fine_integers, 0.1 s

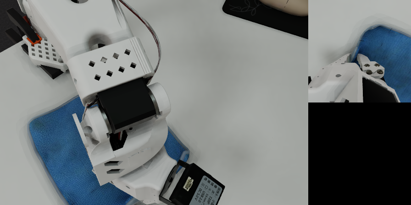R 223 -83 20, 7 -3 -100, -96 -26 -6, 11. Camera 304 -144 352, -36 40 -84, 71 70 3
22294,-8272,1986,-24737,19033,-1133,1081

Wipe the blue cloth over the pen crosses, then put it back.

21565,-5349,1994,-24555,19151,-1079,0
